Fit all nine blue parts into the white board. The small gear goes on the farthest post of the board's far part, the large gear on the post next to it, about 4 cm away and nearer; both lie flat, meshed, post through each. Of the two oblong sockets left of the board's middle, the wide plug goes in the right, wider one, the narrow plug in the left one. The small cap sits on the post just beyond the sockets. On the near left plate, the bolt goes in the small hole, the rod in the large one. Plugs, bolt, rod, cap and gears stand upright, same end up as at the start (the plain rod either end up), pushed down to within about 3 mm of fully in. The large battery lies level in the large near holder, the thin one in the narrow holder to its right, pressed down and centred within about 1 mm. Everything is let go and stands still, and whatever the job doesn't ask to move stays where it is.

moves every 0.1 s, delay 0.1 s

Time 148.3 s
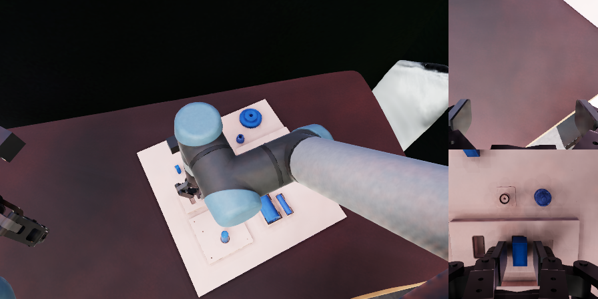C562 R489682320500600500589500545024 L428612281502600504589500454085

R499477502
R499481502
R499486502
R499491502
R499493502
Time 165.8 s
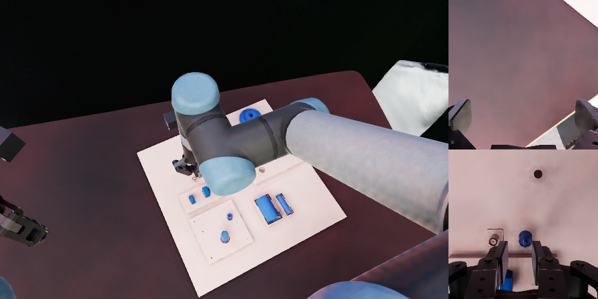C562 R487678332499600500589500546022 L428612281502600504589500454085

R501502503
R500502501
hold
hold
hold
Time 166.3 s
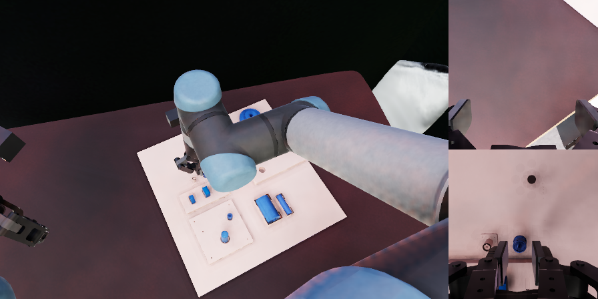C562 R488678333500600500589500546022 L428612281502600504589500454085

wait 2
R500502499
R500505499
R500507499
R500508498
R500509498
R500508498
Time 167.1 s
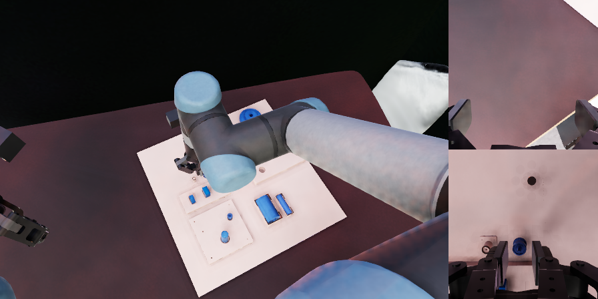C562 R488679333499600500589500546022 L428612281502600504589500454085

R501508498
R501508497
R501507497
R501507497
R500506498
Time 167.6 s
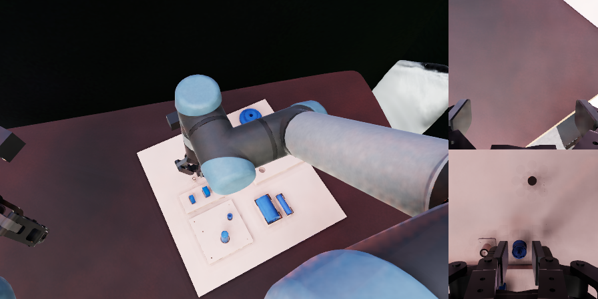C562 R488681333499600501589500546022 L428612281502600504589500454085

R500506498
R500506498
R501506497
R501506497
R501506497
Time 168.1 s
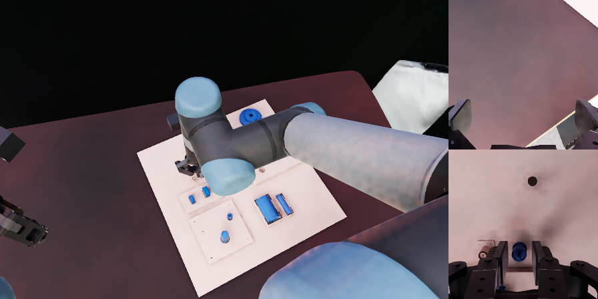C562 R488682333499600501589500546022 L428612281502600504589500454085

R501506497
R500506498
R500506498
R500505498
R501504498
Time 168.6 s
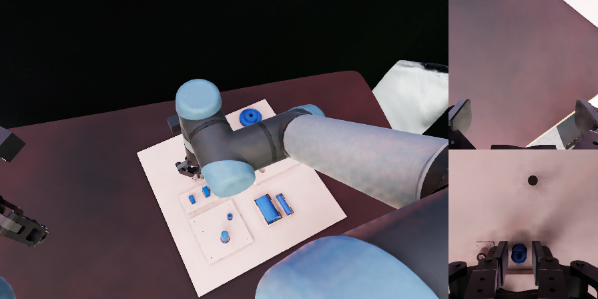C562 R488684333499600501589500546022 L428612281502600504589500454085

R501503497
R501502497
R501502497
R500501498
hold
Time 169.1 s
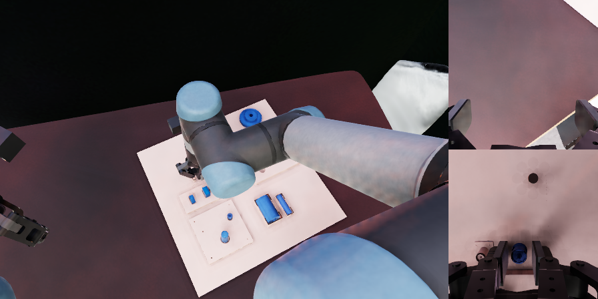C562 R488685333499600500589500546022 L428612281502600504589500454085

hold
hold
hold
R500500500500500500478
R500500500500500500478
R500500501500500500478
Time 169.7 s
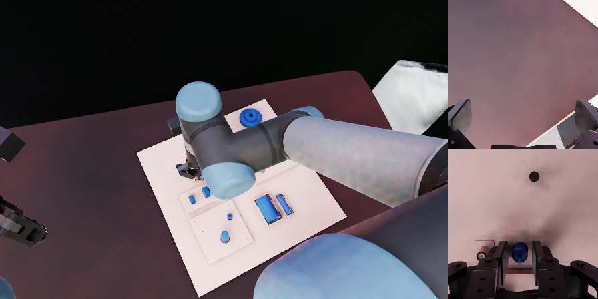C562 R488685332499600500589500546021 L428612281502600504589500454085

hold
R500500501500500500488
R500500501500500500488
R500494501500500500488
R500488500
R500482500
R500477501
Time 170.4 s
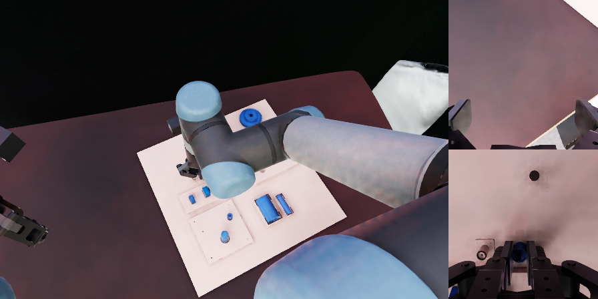C562 R488684332500600500589500546012 L428612281502600504589500454085

R500480501
R499484502
R499489502
R499493502
R499495502
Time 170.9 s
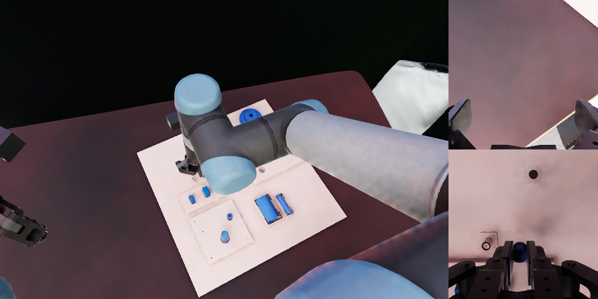C562 R488680332500600499589500546012 L428612281502600504589500454085

R499496502
R499496502
R500497501
hold
hold
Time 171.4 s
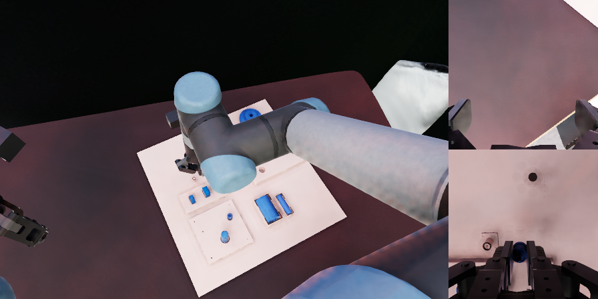C562 R488679332500600500589500546012 L428612281502600504589500454085

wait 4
R494501494
R482500484
R476500478
R479500480
R485500485
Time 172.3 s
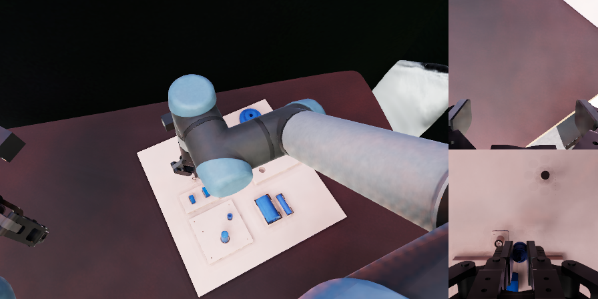C562 R485678330499600500589500546012 L428612281502600504589500454085

R491500490
R496500494
R498500497
hold
hold
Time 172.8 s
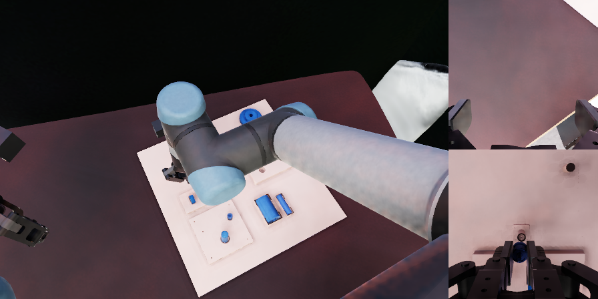C562 R481678327499600500589500546012 L428612281502600504589500454085

R502500501
R502500502
R502500502
R502500502
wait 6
R499501501
R498502502
R498502502
R497503503
R497503504
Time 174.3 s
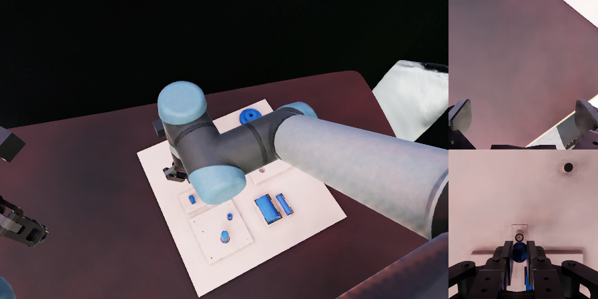C562 R482678327499600500589500546012 L428612281502600504589500454085

R497503504
R497503504
R497503504
R498503503
R498502502
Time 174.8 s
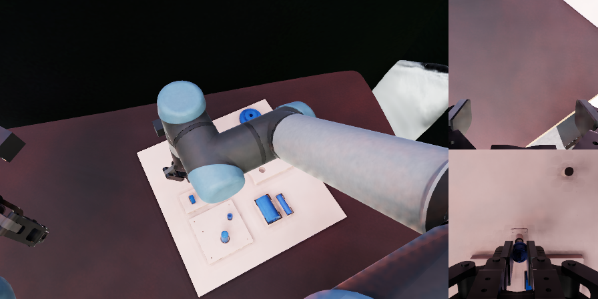C562 R481679328500600500589500546012 L428612281502600504589500454085

R498502502
R498502502
R498502502
R499502501
R499502501
R499502500
